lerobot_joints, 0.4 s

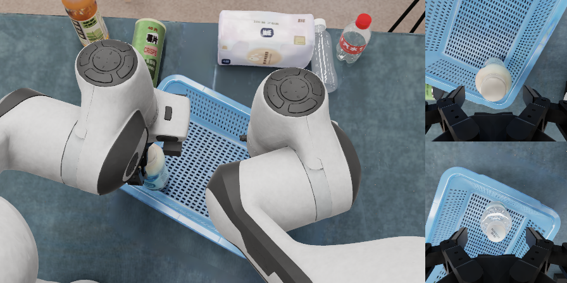R joints 16 -31 21 -166 15 136 67, 270 -70 184, -1 -1 -100, -100 -2 1, 82. L joints -9 -34 -12 -170 -9 136 31, 289 148 187, 0 1 -100, -100 -2 0, 81. Camera 28 3 1011, 33 3 -94, 9 -100 0
{"right_j1.pos": 15.9, "right_j2.pos": -30.5, "right_j3.pos": 20.6, "right_j4.pos": -166.2, "right_j5.pos": 14.8, "right_j6.pos": 135.8, "right_j7.pos": 67.1, "right_grip.pos": 96, "left_j1.pos": -9.5, "left_j2.pos": -34.1, "left_j3.pos": -12.3, "left_j4.pos": -169.5, "left_j5.pos": -9.2, "left_j6.pos": 135.5, "left_j7.pos": 31.0, "left_grip.pos": 95}

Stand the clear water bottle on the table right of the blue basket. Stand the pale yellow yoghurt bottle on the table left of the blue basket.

{"right_j1.pos": 15.9, "right_j2.pos": -27.4, "right_j3.pos": 21.3, "right_j4.pos": -167.3, "right_j5.pos": 15.2, "right_j6.pos": 140.4, "right_j7.pos": 67.0, "right_grip.pos": 26, "left_j1.pos": -9.8, "left_j2.pos": -30.6, "left_j3.pos": -12.1, "left_j4.pos": -170.1, "left_j5.pos": -10.0, "left_j6.pos": 139.4, "left_j7.pos": 31.7, "left_grip.pos": 27}
